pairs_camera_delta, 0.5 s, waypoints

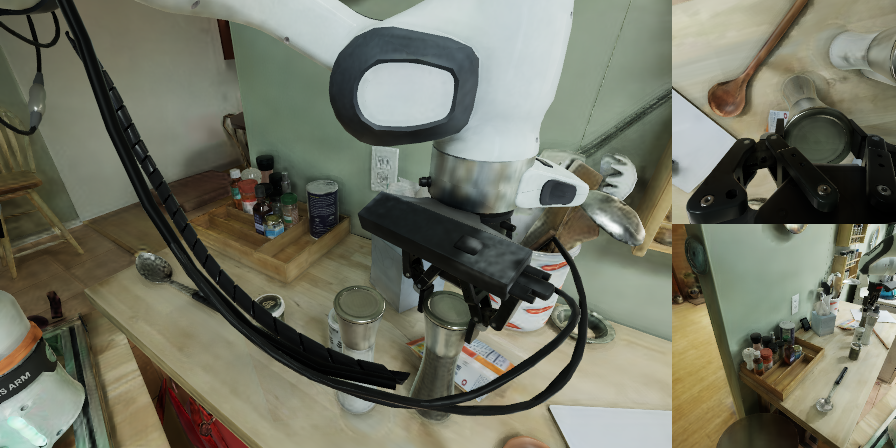R 137 117 405, 2 87 50, -66 -36 66, 63. Camera 478, -2 -87 -50

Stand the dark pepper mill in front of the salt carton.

position x=-19 y=-85 z=+0 rotation rx=+0.0 ry=-1.0 rz=-0.6 grip=-40
